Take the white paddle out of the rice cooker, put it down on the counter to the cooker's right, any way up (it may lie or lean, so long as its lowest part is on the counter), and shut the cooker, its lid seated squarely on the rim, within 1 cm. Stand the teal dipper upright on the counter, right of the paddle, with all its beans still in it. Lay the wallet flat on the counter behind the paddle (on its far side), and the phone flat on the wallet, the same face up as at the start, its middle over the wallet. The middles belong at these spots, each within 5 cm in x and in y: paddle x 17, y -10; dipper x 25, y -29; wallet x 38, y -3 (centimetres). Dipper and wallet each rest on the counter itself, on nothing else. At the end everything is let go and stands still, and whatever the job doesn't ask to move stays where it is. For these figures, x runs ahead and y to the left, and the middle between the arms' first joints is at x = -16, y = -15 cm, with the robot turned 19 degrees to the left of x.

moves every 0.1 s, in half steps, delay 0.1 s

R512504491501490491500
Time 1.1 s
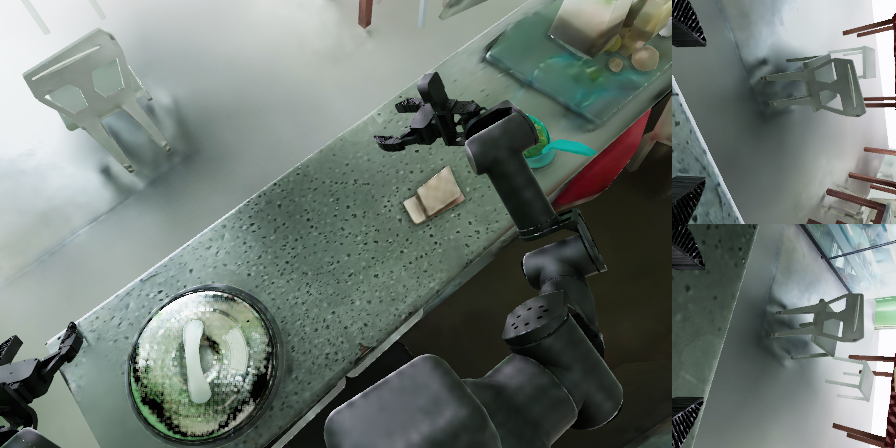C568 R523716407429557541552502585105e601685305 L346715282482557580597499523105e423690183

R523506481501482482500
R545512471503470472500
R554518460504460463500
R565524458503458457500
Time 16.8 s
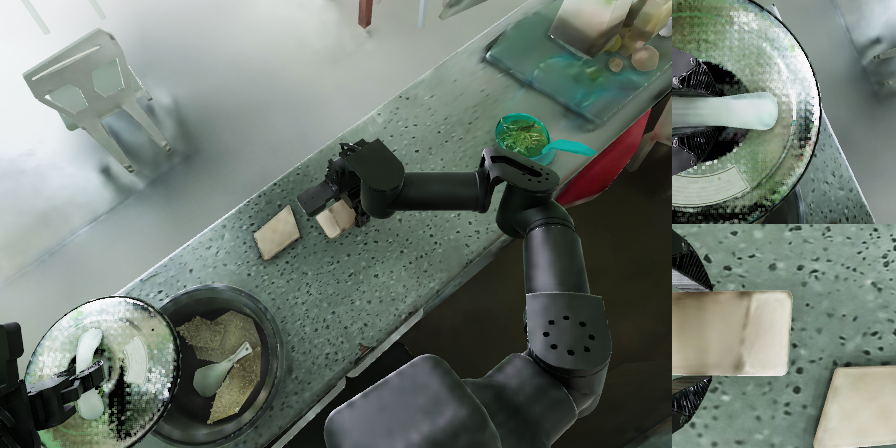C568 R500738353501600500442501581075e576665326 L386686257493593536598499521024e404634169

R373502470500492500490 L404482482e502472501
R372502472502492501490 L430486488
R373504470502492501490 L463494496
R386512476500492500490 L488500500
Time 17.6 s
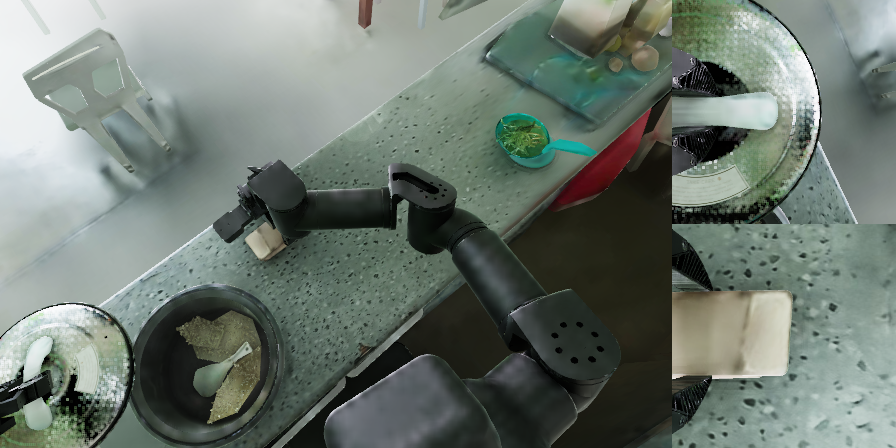C568 R458742344499600500434500575075e536665318 L369684254492593537598500522024e405629169

R500532496
R500518496 Le502486501
R499508497 Le503488499
R498504496
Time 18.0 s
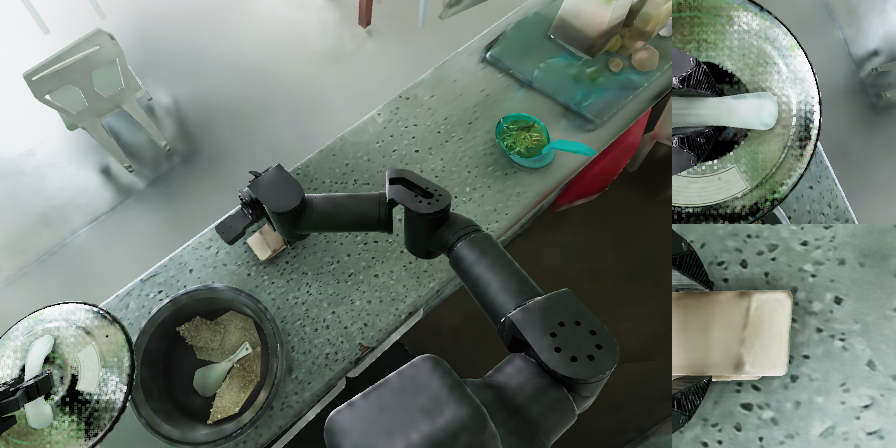C568 R458747344500600500435500576075e535667317 L369684254492593537598500522024e405628169

R498504496
R498502496
R499502497
R499502497
R499504497
R499504497
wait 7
R500500500500498500526
R500500500500498500526
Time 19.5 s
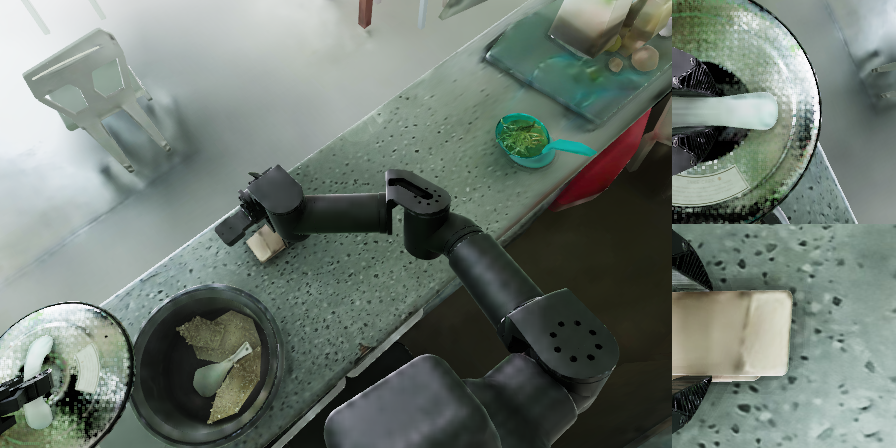C568 R458747343500600500434500575076e535667317 L369684254492593537598500522024e405627169

R500500500500500500523
R501500503500500500512
R501500503
hold
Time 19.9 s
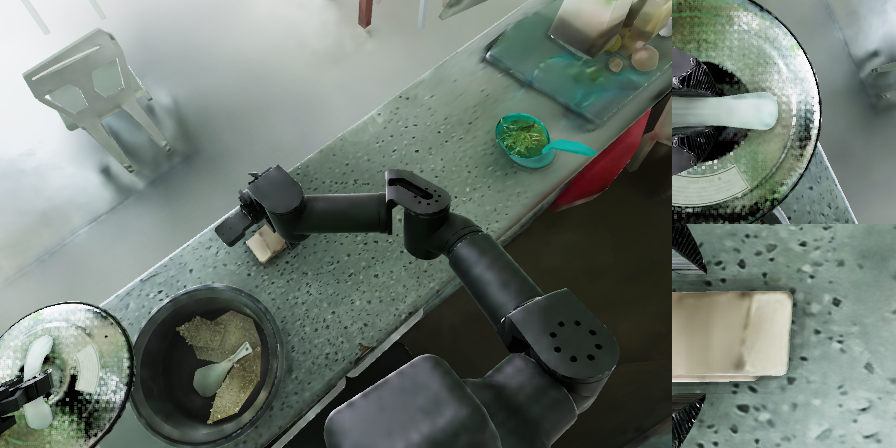C568 R458747343500600500434500575101e535667317 L369684254492593536598500522024e405627169

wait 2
R500474500
R500448500
R499408495
R497386489499500502500
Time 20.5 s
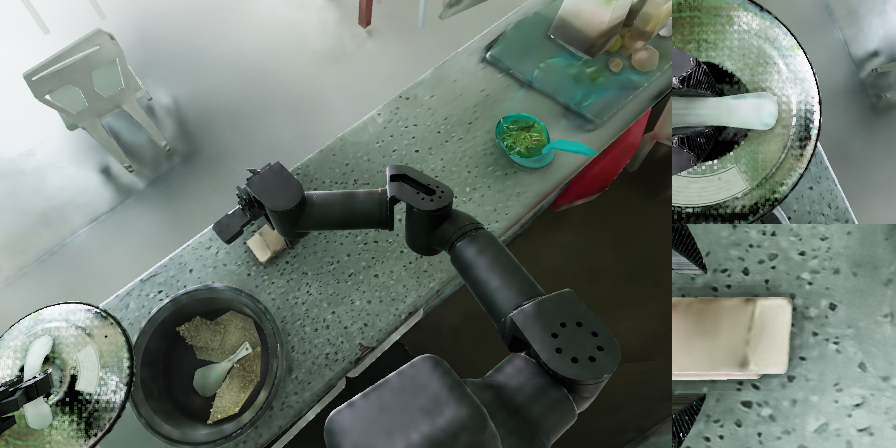C568 R458741343500600499434501575101e536664318 L369684254492593536598500522024e405627169

R494372480500496504500
R496370472497496505500
R495386443492492509491e519434526
R494402421489490514491e523442523
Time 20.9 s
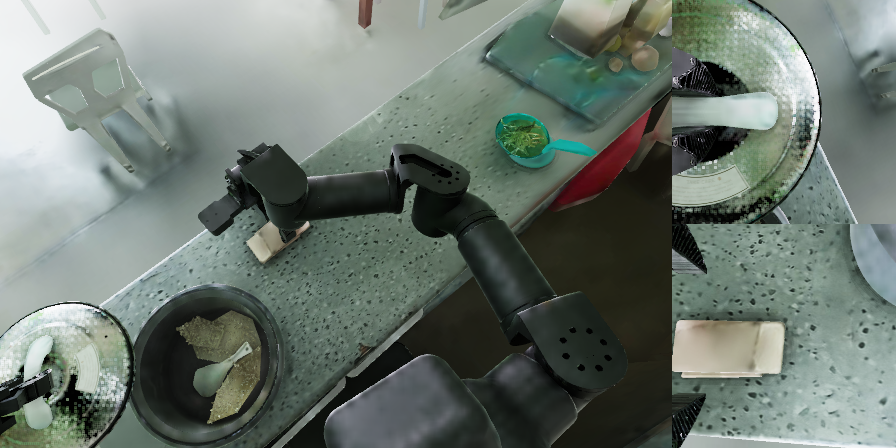C568 R458717336498600496433502574100e538655323 L369684254492593536598500522024e405627169

R497430405489488514479
R496452390486488515483
R496474379482486515477
R498484375481486516484e512518500
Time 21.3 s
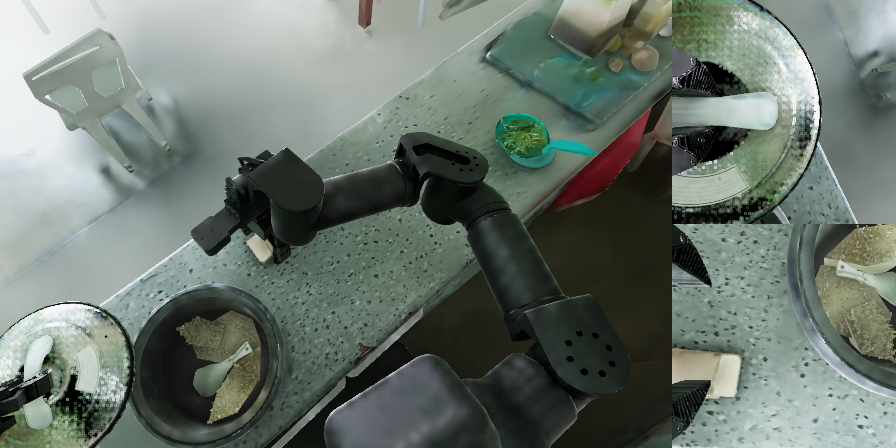C568 R456704316489598486427501568080e542650326 L369684254492593536598500522024e405627169

R498490375481486516478e508526498
R499488378482486517484
R498492380482486515478
R498494384483486513484
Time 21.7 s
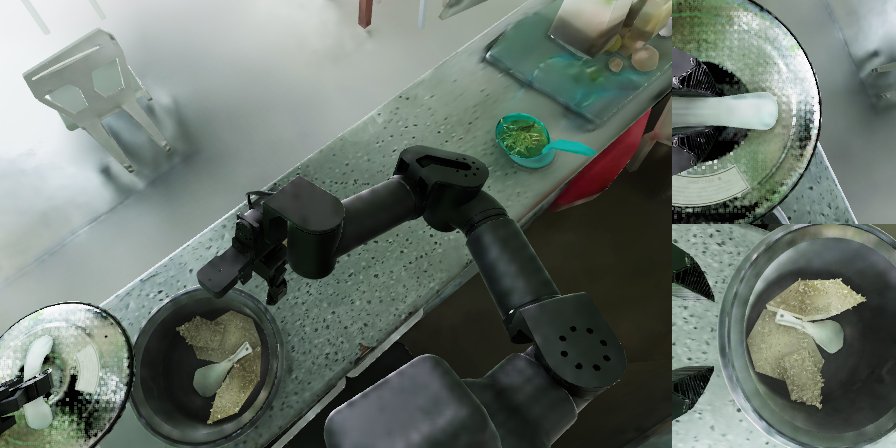C568 R456702292479594472421501561056e543656325 L369684254492593536598500522024e405627169

R499496413487490511485
R501498437489494507491
R501498471495498504495
R500498488
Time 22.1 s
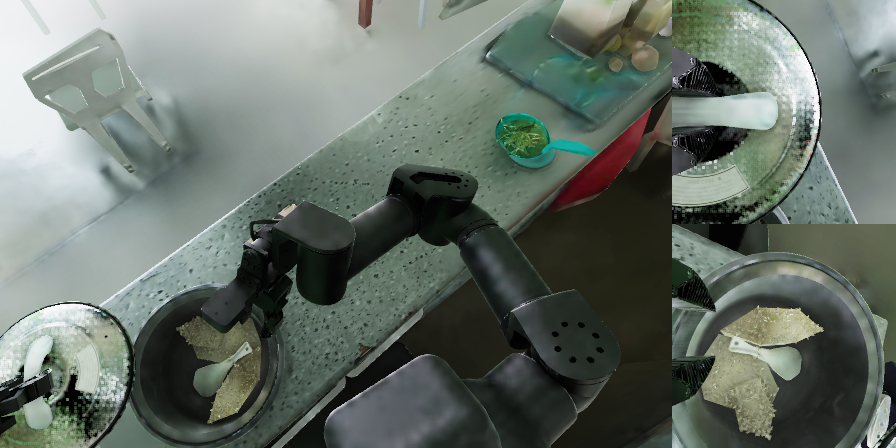C568 R455701277475590463417500556039e541663322 L369684254492593536598500522024e405627169

hold
hold
hold
R491518495499504502500
R483536490497508501500
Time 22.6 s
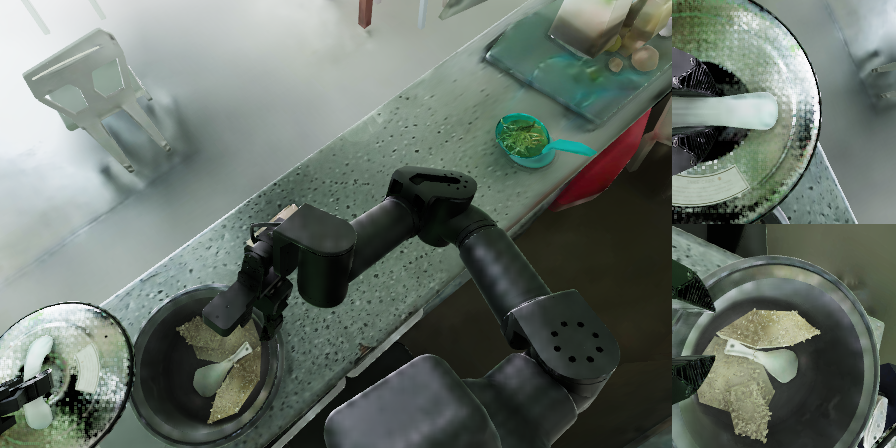C568 R455701276474589463417500556039e541664321 L369684254492593536598500522024e405627169

R476560478496514500500
R469574474497518501500
R469582467496516500500
R469584467496516500500
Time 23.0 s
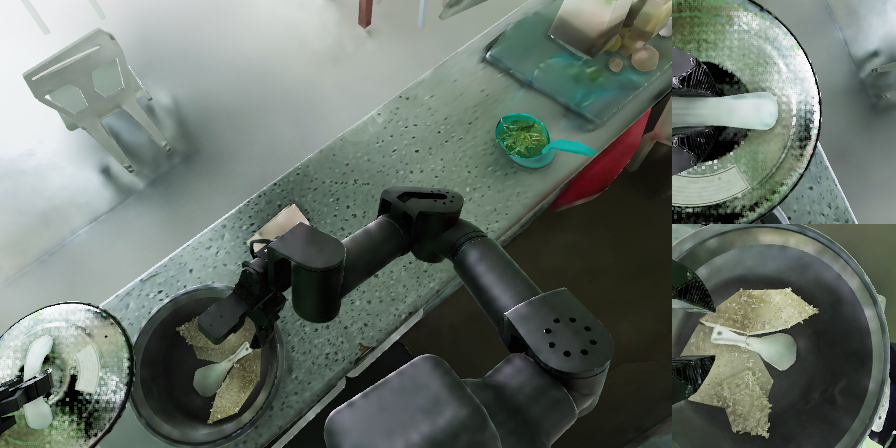C568 R448712273469588465424499565039e539673316 L369684254492593536598500522024e405627169

R473576472496516500500
R477570472494514499500
R482552480497510498500
R487538483
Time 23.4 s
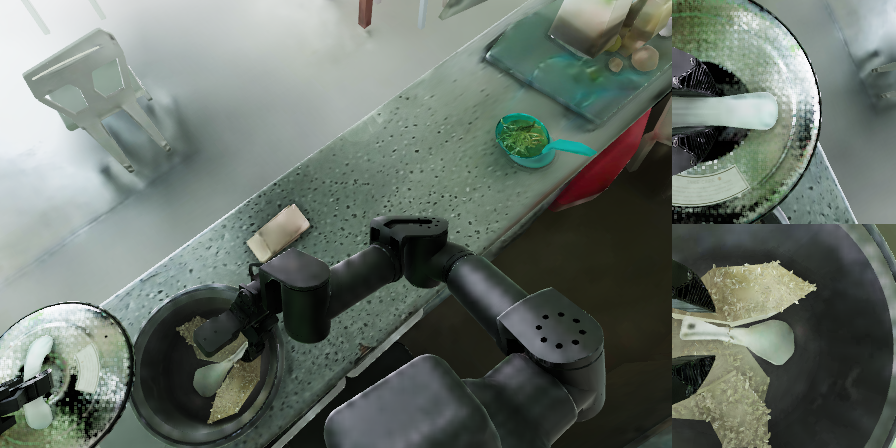C568 R442726269465587467431500573039e537682307 L369684254492593536598500522024e405627169

R489528487
R493528489
R498518492500500500462e500500500
R503514495498500499462e501496505
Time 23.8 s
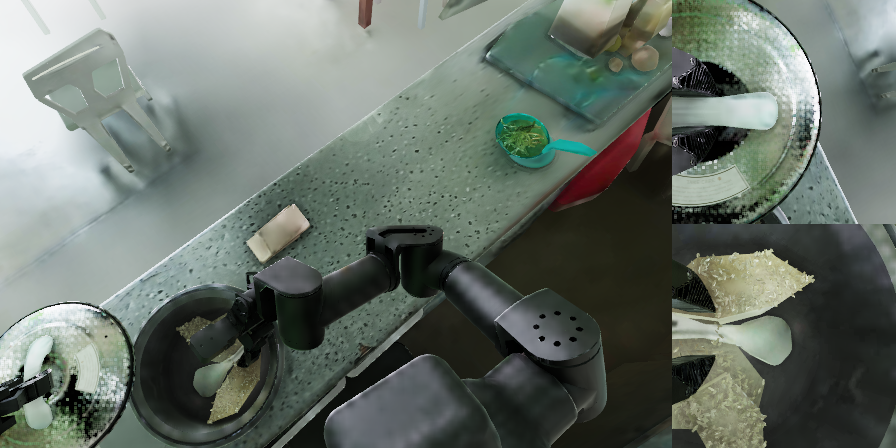C568 R440730266464587467432500573034e535685304 L369684254492593536598500522024e405627169

R504510500501500498471
R506508501499500497490
R504504498
hold
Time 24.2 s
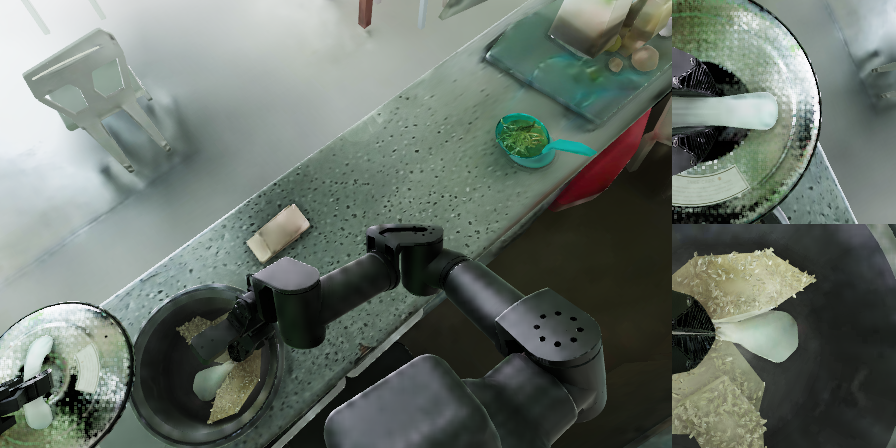C568 R440732266464587467432500574000e536685305 L369684254492593536598500522024e405627169

hold
R504474500
R503448502
R500412504496496507500
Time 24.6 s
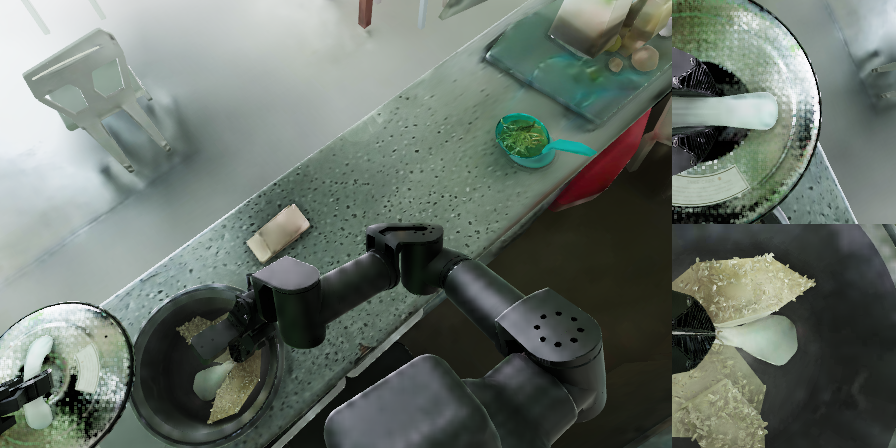C568 R441729266465587466432501574000e535683305 L369684254492593536598500522024e405627169

R502396504492492509500
R506388513489490514500
R510384515486488520500
R508410514488490516500
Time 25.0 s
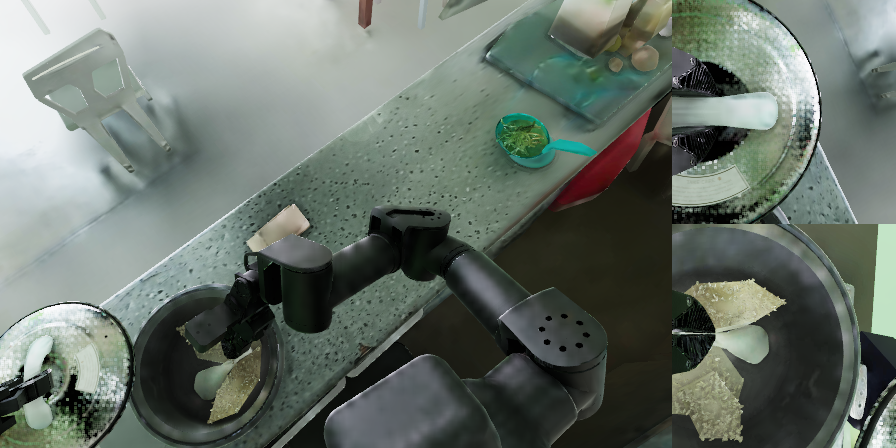C568 R442709266462582458428502569000e536677311 L369684254492593536598500522024e405627169

R505436510491494511500e516478524
R504468505495498504500e507482516
R499486509
hold
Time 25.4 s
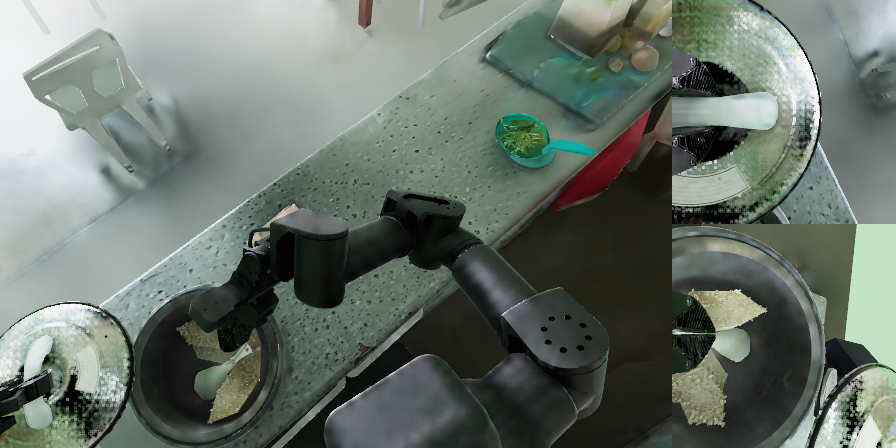C568 R443699268458577452425501566000e539674315 L369684254492593536598500522024e405627169

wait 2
R502516501508498495537
R502532501512496491537
R502544501517496487531
R503546502518496485513
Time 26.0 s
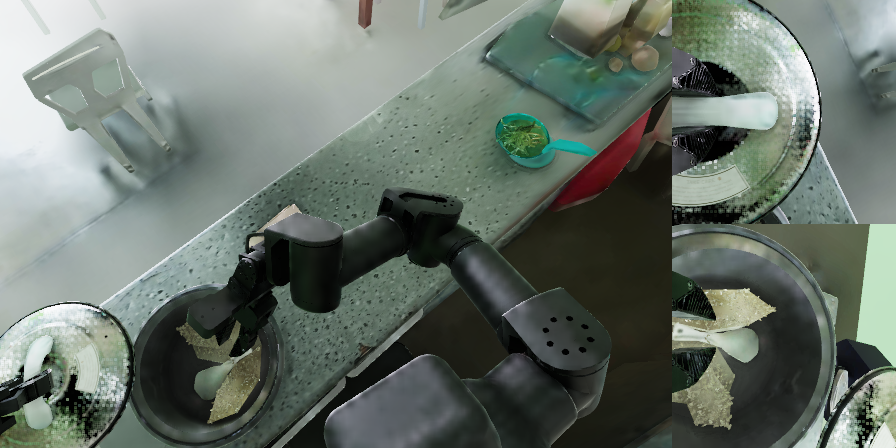C568 R443703268462581456424500565029e537672315 L369684254492593536598500522024e405627169

R503548502518496485500
R503548502518498485500
R503550499518498485500
R502548501518496485500e466466494
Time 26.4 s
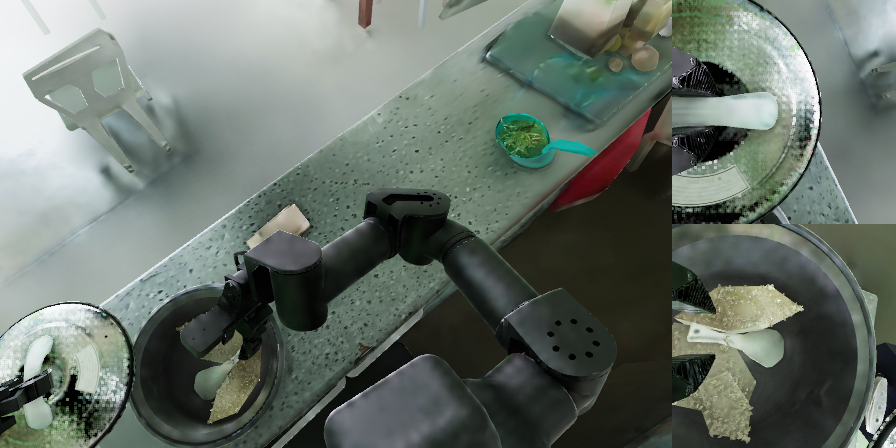C568 R444712268472590466423500564037e532668314 L369684254492593536598500522024e405627169

R502542504517496487500e470468496
R500532507515498490500
R499520502508498495500
R500508500
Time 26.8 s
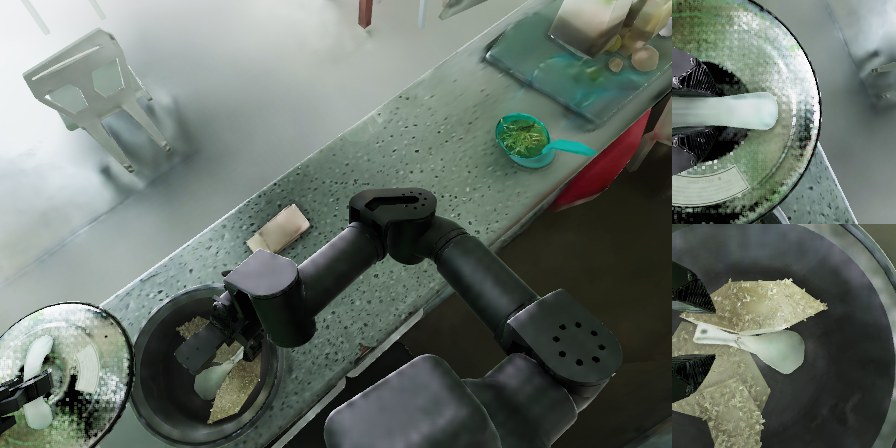C568 R445720269480594474422500562037e527663313 L369684254492593536598500522024e405627169

hold
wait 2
R497504501501502498500
R497510501
R497516498503504499500
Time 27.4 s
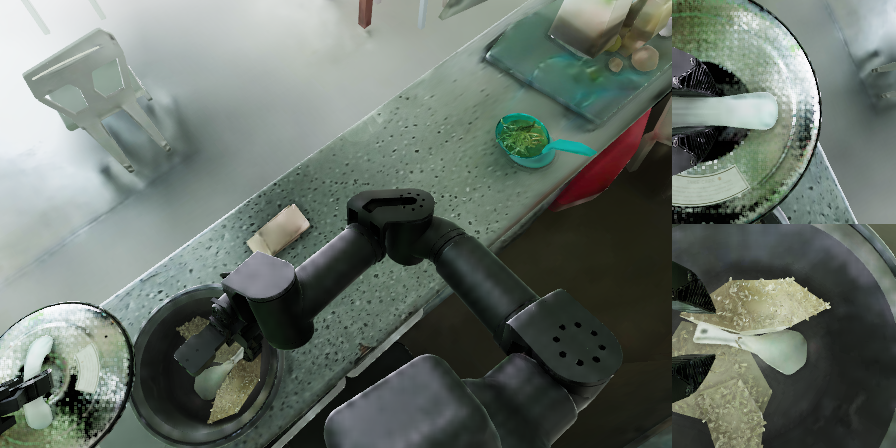C568 R444721269480595475422500563037e526663313 L369684254492593536598500522024e405627169

R498514499
R500514496
R499514497501504498500
R499516497
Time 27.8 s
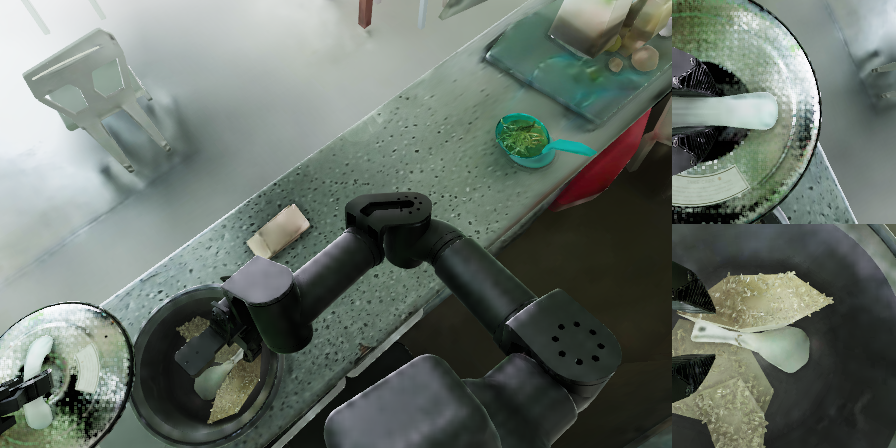C568 R444723269480595477423499564037e525665311 L369684254492593536598500522024e405627169

R499512495
R498514499501504498500
R498516496e495496497
R499516495501504498500e495496497
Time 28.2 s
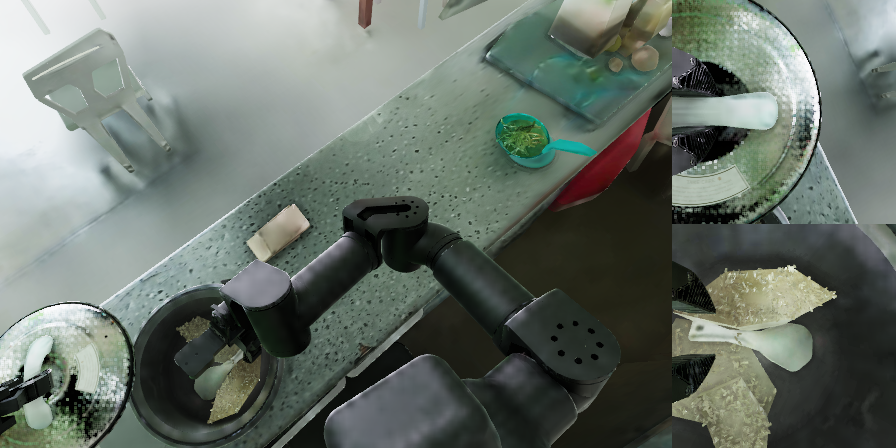C568 R444726268480596478425500566037e524666310 L369684254492593536598500522024e405627169

R497508501
R498510499
R499516497
R499514497
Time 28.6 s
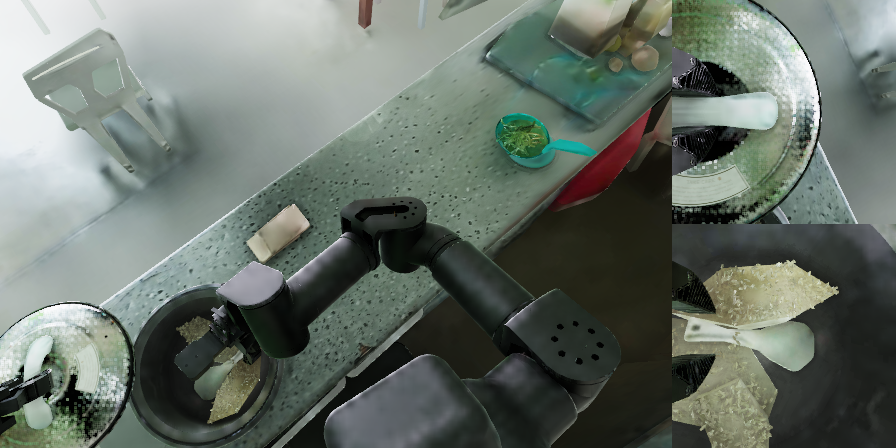C568 R443728269480596479426499567037e524666310 L369684254492593536598500522024e405627169

R498512496
R497512498
R498516496
R499516497e497494501
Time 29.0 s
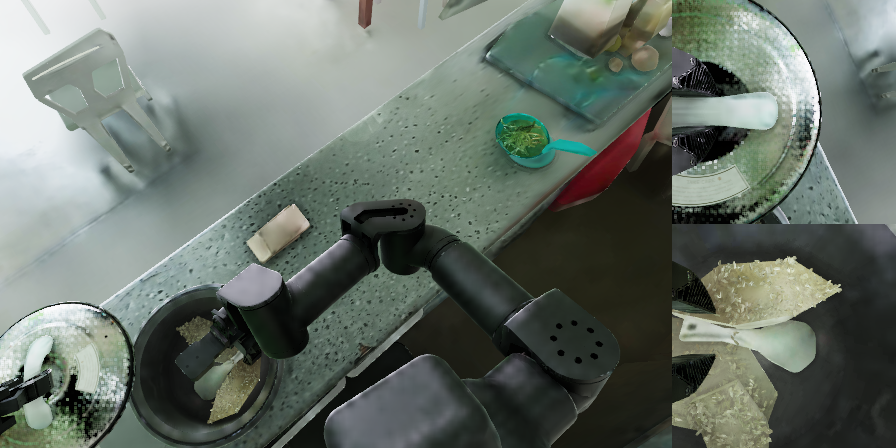C568 R443730268480596479426499567037e524666309 L369684254492593536598500522024e405627169

R499518497e497492501
R500500500
R500500500
hold
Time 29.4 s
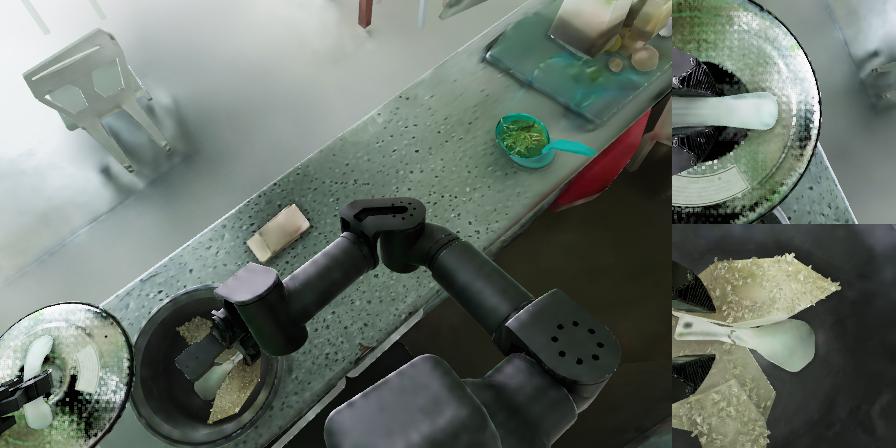C568 R442731268480596479426499567037e524665310 L369684254492593536598500522024e405627169

hold
hold
R501502503
R499502506498502499500
R498502508
